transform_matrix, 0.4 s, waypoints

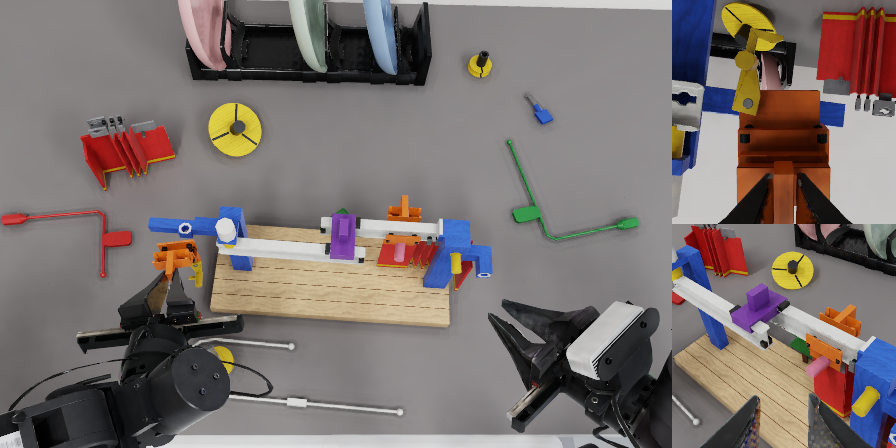R 165 -186 272, 68 63 -39, 64 -76 -12, 20. L 230 167 189, 91 5 -41, -10 99 -11, 8. Camera -5 9 853, 42 -4 -91, 0 -100 4
right matrix: 0.371 0.636 0.677 0.165 0.165 -0.762 0.625 -0.186 0.914 -0.120 -0.388 0.272; gripper: 0.020
left matrix: -0.401 -0.103 0.910 0.230 -0.140 0.989 0.050 0.167 -0.905 -0.108 -0.411 0.189; gripper: 0.008

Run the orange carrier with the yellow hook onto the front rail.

right matrix: 0.371 0.636 0.677 0.165 0.166 -0.762 0.626 -0.186 0.914 -0.120 -0.388 0.272; gripper: 0.019
left matrix: -0.337 -0.016 0.941 0.231 -0.059 0.998 -0.004 0.159 -0.940 -0.056 -0.337 0.177; gripper: 0.000
